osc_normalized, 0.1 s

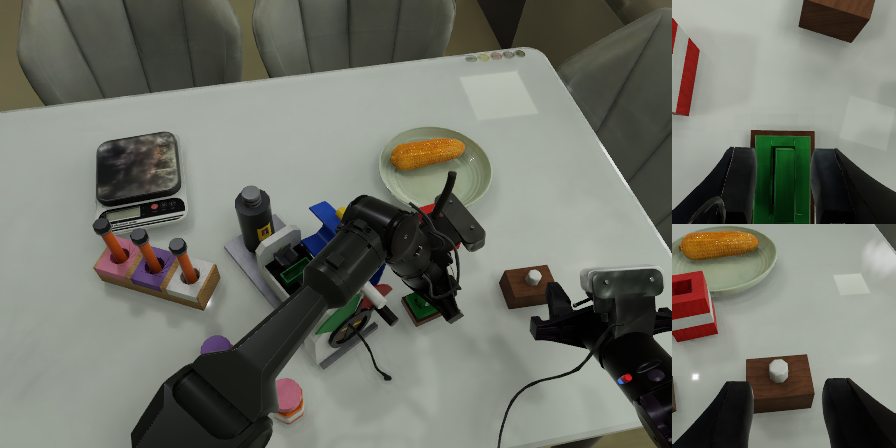R 288 -339 135, 85 -9 -52, -10 -100 1, 34. L 366 -197 68, 12 -47 -88, -97 -26 1, 25. Camera 13 7 743, 57 -9 -82, -16 -99 0

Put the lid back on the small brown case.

[0.046, 0.002, -0.077, 0.019, 0.027, 0.025, 0.28, 0.031, 0.019, 0.073, -0.014, -0.088, -0.003, 0.47]
